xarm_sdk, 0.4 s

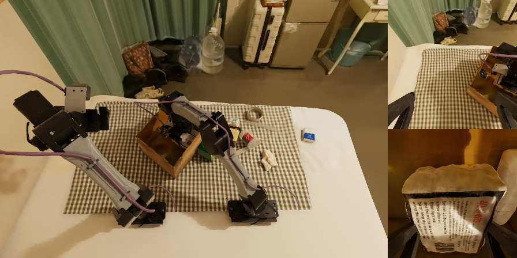R 331 55 77, -11 -14 -98, 81 -58 -1, 71. L 208 319 441, 81 3 -59, 0 -100 -6, 90. Camera -195 -4 935, 56 1 -83, -1 -100 -2
right.set_servo_cartesian([330.9, 54.8, 77.4, -179.6, 10.2, 54.5])
right.set_gripper_position(671)
left.set_servo_cartesian([207.5, 318.7, 440.7, -174.0, -53.9, -5.1])
left.set_gripper_position(850)

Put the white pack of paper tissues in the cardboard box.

right.set_servo_cartesian([339.5, 66.1, 57.9, -179.7, 8.2, 54.5])
right.set_gripper_position(660)
left.set_servo_cartesian([207.3, 318.5, 440.7, -173.9, -53.9, -5.2])
